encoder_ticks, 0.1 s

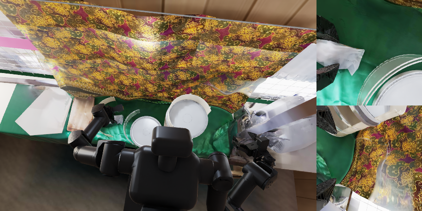R joints 35 -8 -59 -139 -5 44 73, 261 -446 360, 75 30 -59, 35 -94 -4, 95. L joints -10 51 -35 -78 -11 27 -51, 340 411 19, 5 -13 -99, -91 -41 0, 50. Camera -32 41 1500, 34 2 -94, 12 -99 2
2444,1963,1377,471,1991,2552,2880,95,1938,2627,1654,1158,1926,2359,1469,50

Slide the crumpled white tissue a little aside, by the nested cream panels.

2444,1963,1377,471,1991,2552,2880,95,1930,2621,1649,1157,1922,2367,1465,70
